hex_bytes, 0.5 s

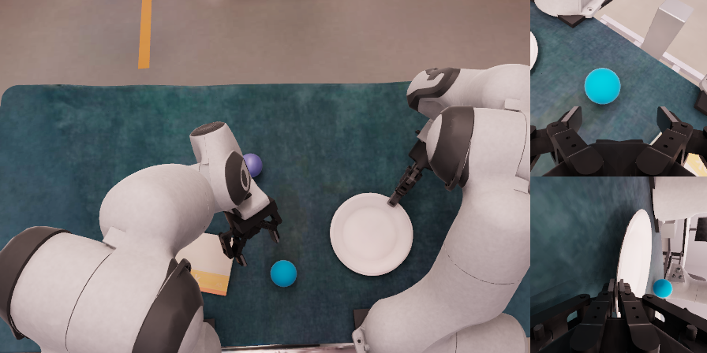R 323 1118 309, -52 49 -70, -29 -87 -40, 3. L -14 1053 169, 29 75 -59, -78 -16 -60, 85. Camera 1151, 0 95 31, 100 0 0

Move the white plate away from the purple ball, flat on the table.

8018008018028067FDFF58C776C8958777EC921002
